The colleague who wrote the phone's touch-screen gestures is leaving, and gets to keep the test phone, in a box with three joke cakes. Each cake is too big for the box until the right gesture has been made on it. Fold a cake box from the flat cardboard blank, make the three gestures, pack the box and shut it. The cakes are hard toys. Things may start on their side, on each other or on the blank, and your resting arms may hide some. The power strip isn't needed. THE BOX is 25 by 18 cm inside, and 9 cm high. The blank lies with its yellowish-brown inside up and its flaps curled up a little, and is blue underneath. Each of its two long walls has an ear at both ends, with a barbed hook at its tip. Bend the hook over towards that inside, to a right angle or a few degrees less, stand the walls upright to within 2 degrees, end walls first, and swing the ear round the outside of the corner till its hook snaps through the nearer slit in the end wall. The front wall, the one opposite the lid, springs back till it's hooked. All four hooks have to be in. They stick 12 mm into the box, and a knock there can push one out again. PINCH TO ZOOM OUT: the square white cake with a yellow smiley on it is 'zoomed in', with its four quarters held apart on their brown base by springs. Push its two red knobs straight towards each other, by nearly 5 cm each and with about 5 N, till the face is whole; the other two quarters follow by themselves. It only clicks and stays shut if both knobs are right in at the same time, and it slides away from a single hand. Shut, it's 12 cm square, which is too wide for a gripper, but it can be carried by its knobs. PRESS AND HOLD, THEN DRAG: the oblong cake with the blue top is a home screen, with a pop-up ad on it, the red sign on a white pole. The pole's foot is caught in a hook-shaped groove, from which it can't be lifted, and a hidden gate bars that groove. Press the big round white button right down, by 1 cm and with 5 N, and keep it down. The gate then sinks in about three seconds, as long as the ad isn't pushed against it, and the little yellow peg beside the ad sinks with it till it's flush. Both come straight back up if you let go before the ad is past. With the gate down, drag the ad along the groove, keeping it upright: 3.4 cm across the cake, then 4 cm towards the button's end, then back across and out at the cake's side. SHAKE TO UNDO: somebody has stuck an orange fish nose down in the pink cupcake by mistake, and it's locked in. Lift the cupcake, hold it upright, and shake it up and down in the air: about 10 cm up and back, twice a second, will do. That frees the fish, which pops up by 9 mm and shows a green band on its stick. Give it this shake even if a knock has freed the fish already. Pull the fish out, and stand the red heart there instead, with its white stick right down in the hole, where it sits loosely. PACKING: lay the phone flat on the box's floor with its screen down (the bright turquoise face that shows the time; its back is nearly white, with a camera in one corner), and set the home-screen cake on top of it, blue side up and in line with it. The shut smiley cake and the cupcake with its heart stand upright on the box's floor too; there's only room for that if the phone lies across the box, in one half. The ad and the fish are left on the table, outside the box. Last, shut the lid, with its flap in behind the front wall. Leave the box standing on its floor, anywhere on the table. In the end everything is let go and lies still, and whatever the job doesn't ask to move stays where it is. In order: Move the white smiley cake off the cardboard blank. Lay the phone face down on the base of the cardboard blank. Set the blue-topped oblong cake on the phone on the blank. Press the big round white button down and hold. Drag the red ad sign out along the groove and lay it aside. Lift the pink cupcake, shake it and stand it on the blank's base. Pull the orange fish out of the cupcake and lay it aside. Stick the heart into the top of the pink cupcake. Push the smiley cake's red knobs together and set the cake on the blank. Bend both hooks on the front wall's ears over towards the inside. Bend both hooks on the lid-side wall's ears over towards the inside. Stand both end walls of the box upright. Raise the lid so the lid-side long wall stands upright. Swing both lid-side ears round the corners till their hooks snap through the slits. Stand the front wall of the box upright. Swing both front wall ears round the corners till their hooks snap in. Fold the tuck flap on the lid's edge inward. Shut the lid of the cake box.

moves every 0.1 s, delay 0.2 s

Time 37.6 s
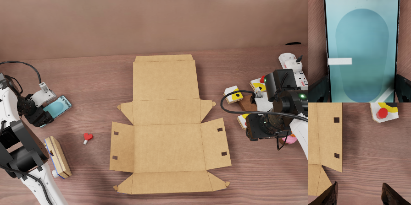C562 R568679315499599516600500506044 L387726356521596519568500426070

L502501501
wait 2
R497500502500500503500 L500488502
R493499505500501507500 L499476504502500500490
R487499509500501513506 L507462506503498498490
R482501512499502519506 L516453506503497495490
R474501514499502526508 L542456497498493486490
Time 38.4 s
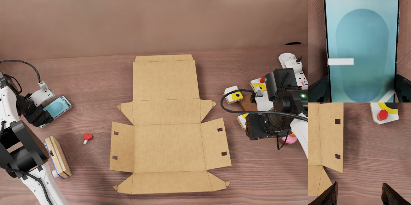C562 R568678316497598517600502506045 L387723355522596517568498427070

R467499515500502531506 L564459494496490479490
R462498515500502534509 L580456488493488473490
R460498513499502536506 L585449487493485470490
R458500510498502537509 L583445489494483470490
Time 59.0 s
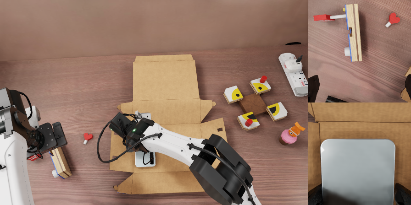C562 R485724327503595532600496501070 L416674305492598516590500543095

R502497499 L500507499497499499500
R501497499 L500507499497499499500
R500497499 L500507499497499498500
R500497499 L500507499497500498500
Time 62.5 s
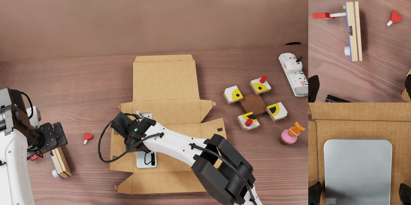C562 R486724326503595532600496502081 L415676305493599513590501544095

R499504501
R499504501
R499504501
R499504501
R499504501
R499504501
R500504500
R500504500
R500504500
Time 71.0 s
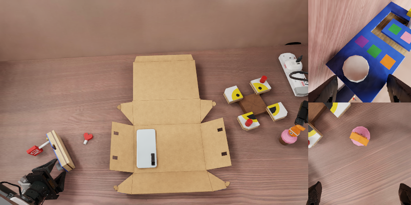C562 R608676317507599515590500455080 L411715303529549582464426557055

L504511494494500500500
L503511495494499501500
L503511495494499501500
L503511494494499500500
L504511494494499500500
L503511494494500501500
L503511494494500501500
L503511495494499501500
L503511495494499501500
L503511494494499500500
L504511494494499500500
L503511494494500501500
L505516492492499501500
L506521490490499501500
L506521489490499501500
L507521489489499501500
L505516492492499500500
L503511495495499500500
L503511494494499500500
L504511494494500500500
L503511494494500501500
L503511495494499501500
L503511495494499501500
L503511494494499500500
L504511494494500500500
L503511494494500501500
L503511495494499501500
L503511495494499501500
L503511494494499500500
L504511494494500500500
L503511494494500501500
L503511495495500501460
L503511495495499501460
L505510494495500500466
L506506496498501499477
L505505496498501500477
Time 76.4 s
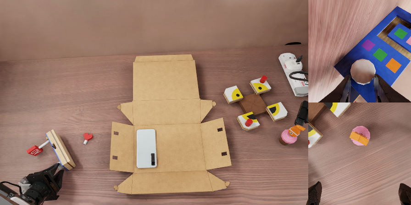C562 R608676317507599515590500455080 L411718302527554580463429560034

L505499500
L505499500
L507500502502499497500
L508501504502497496500
L508501505501496494500
L507500505501495493500
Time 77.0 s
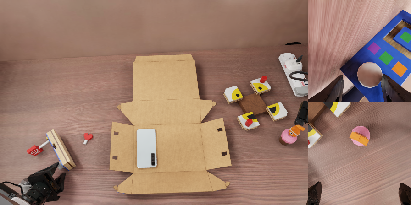C562 R608676317507599515590500455080 L411719302525555579464429561042

L503498504501497494500
L500495503502498496500
L500494503503500498500
L500494503503500498500
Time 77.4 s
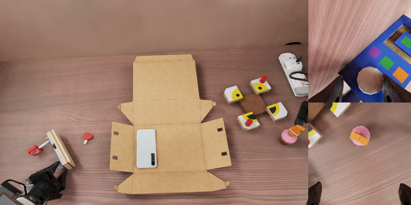C562 R608676317507599515590500455080 L411720303523555580458431559042

L500494503503501499500
L500494503503501499500
L500494503504501500500
L500494503504501500500
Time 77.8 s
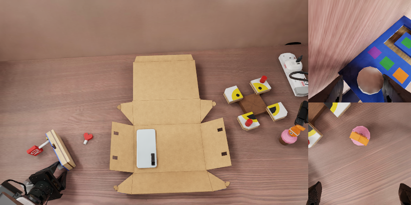C562 R608676317507599515590500455080 L411720303523555580457432559042

L500494503503501500500
L501494502504502499500
L501494503504502499500
L501493503504502499500
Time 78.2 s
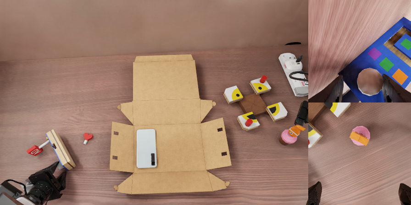C562 R608676317507599515590500455080 L410720303522556580457432559042

L501494503504502499500
L501493503504502499500
L501493503504502499500
L501493503504502499460
L501493503504502499460
L504497500502501498475
L504498500502501499475
L504498500502501499475
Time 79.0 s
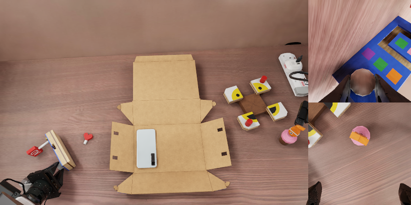C562 R608676317507599515590500455080 L409719304522554581458430558026

L505498499
L505498499
L505498499
L505498499
L505498499
L505498499
L505498499
L504498499
L502498500
L501498501
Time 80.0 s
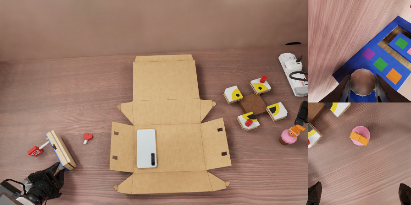C562 R608676317507599515590500455080 L410719303523554581457430558026

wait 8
L496486502502501501490
L494473504503500503490
L498461507502501508490
L501453510502503514490
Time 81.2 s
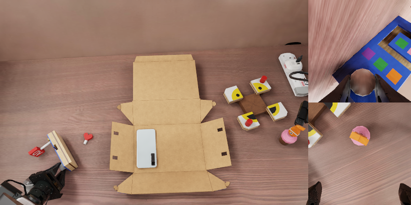C562 R608676317507599515590500455080 L411719303524553581457431558026

L513454511500505521490
L520459511499506526490
L523460511498505529490
L524464508497503529490
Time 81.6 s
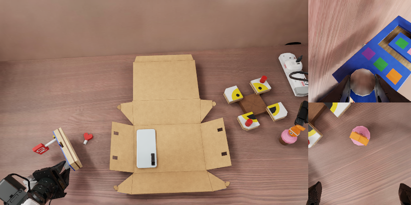C562 R608676317507599515590500455080 L419708302523560577466431564026

L522464508496501530490
L519461509497499531490
L517458512498498533490
L515454516501497535490
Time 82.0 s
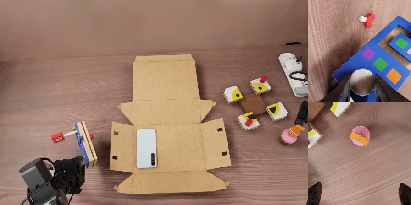C562 R608676317507599515590500455080 L433701303518569570491430571026

L516463517501496536490
L517471518500495538490
L518476519501495539490
L521476521504495538490
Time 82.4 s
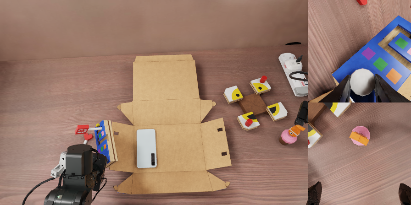C562 R608676317507599515590500455080 L451696303503581559528443577026

L524477523508496536490
L529478526511498533490
L533484526511500532490
L536487525511501530490
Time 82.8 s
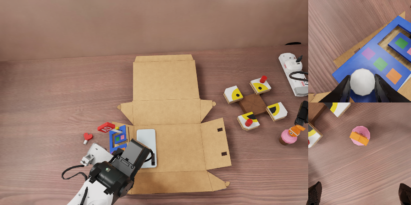C562 R608676317507599515590500455080 L463700303475584548554471579026

L538488525511502527490
L538489525511503524490
L532487524513503517490
L525486522513503511490
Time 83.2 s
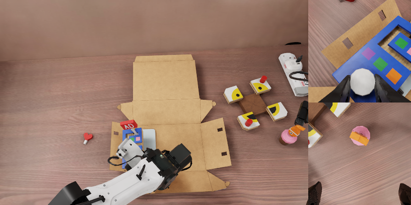C562 R608676317507599515590500455080 L474703304451574545565498576026

L513483519512502505490
L506482518511501502490
L505482517510501501490
L505483516510501501490
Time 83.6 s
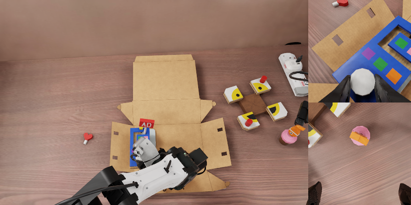C562 R608676317507599515590500455080 L480705306443568547567505574026

L505483516510501501490
L505483516510501501490
L505483516510501501490
L505483516510501501490
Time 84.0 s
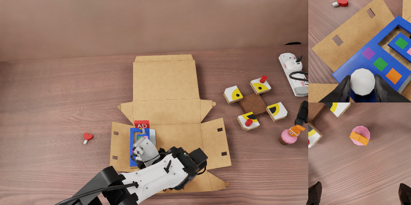C562 R608676317507599515590500455080 L480705306443568547567505574026

L506483516510501501490
L505484514509501501490
L503488511507501502490
L501491508505501502490
L502491508505501502490
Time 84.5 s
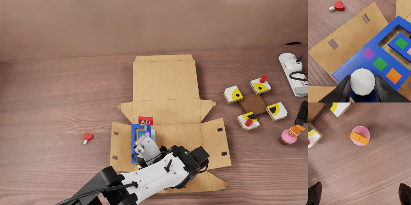C562 R608676317507599515590500455080 L481703308444566550567501574026

L502492507505501501490
L502492507505501501490
L501492507505501501490
L501492507505501501490
L501492507505501501490
L501492507504501501490
L501492507504501501490
L502493506504501501490
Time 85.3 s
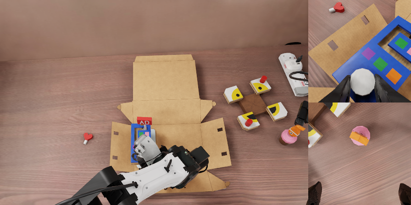C562 R608676317507599515590500455080 L481702308444565551567501574026

L502493505504501501490
L502494505503500501490
L502494505503500500490
L502494505503500500490
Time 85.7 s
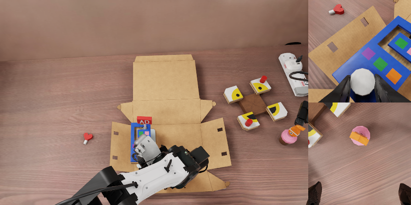C562 R608676317507599515590500455080 L481702308443564551568501574026

L502495505
L502495505
L502495505
L502495505
L502495505
L501496504
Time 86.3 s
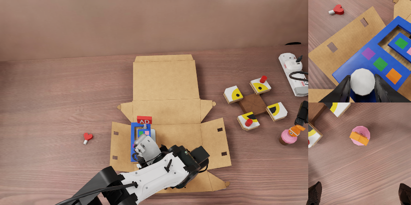C562 R608676317507599515590500455080 L481702309443564551567501574026

L501498502
hold
hold
hold
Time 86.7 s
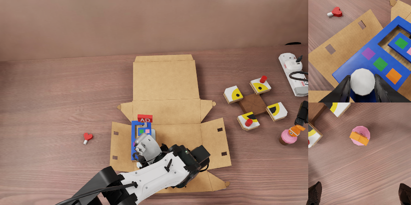C562 R608676317507599515590500455080 L481701309443563553568499574026

L500510499499500501490
L501522498497500502490
L501529496497499502490
L500531494496499502490
L500527493496499502490
L500525491497499501490
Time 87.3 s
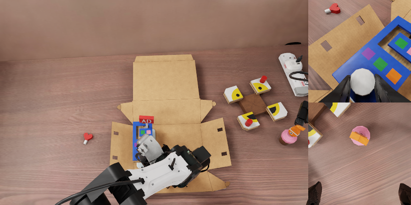C562 R608676317507599515590500455080 L482705310443563552567500574026

L501524491497500501490
L502521491497500500490
L499513493497500501490
L498505496498500500490
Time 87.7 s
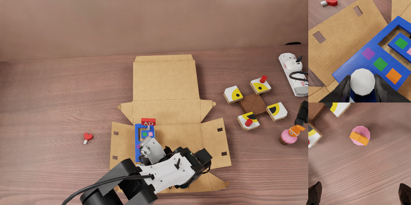C562 R608676317507599515590500455080 L484710311442563552567500574026

L498503496
L498504496
L498504496
L498504496
L498504496
L498504496
L497504496
L497504496
L497503496
L497503495
L497504496
L497504496
L497503496
L496505494497500501490
L495506492496500501490
L495506492496500500490
L495506493496500500490
L497504495497500500490
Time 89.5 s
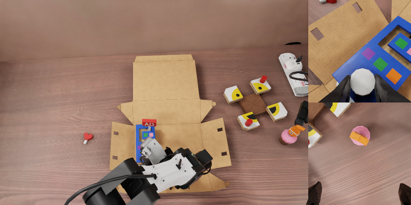C562 R608676317507599515590500455080 L484711310442563552567500574026

L499502498499500500490
L499502498
L499502498
L499502498
L499502498
L499502498
L499502498
L498502498
L499501498
L498501498
L499501498
L499501498
L499501498
L499501498
L499504498
L499506499
L499505499499500500525
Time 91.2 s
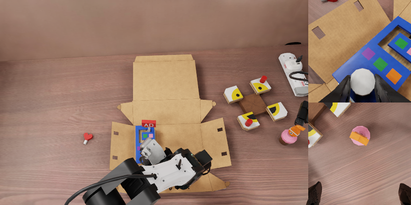C562 R608676317507599515590500455080 L484712310442563551567501574026

L499504499499500501525
L498503499499500501520
L499504498
L499504498
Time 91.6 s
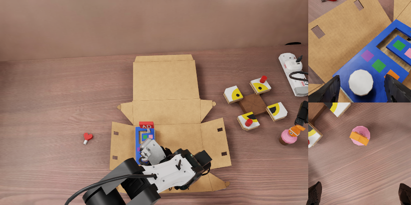C562 R608676317507599515590500455080 L484712310442563552567500574049

L499504498
L499504498
L499504498
L499504498
L499504498
L499504498
L499504498
L499504498
L499504498
L499504498
L499503498
L500502499
hold
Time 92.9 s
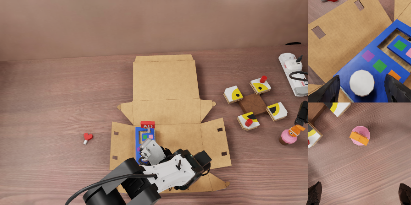C562 R608676317507599515590500455080 L484713310442563552567501574050

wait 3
L508493495500501499500
L516484491501501497500
R489500498502494498500 L522473485501500498500
R479501496504488495500 L526466483502499497500
R464502493508478492490 L527464489500506495500
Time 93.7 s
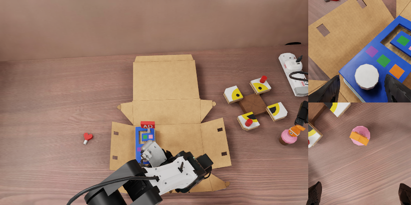C562 R608676317507599515590500455080 L484712308441563551568504574050

R453500491511471488490 L526466496497513494500
R446501488512465486488 L511471507490523498500
R443504487512463485492 L501473516485530502500
R443506487512462484488 L494477517481537509500
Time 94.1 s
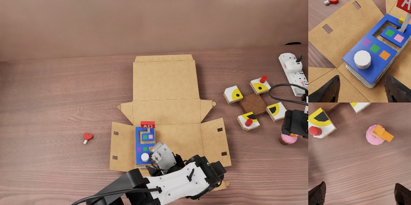C562 R599679316509597523596498471071 L491705303443564552571506570050

R443508486513462484491 L488481518479541514500
R444508487513462484488 L492482518479544515500
R446508487513463483492 L494482516479546515500
R446507488513464483489 L497481517479547514500
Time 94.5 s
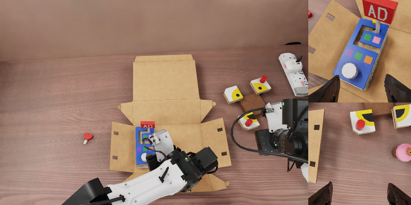C562 R575681312507589545597484517054 L492698309464573558591513540050

R447507488514464483492 L500481518480547512500
R448507489515465483488 L503480520481548510500
R449507489515466482491 L508477523482548507500
R448510489514466481488 L510480522482548505500
